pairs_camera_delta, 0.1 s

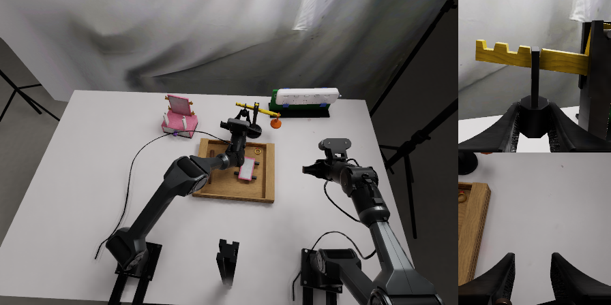R 292 41 807, -1 -9 100, 100 0 1, 30. L 62 -157 1047, 22 -87 44, 98 21 -8, 22. Camera 930, 0 -51 -86

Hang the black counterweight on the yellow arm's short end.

R: position x=+0 y=+0 z=+0 grip=+1 | L: position x=+4 y=+7 z=+5 rotation rx=-1.1 ry=+1.4 rz=-0.8 grip=-22
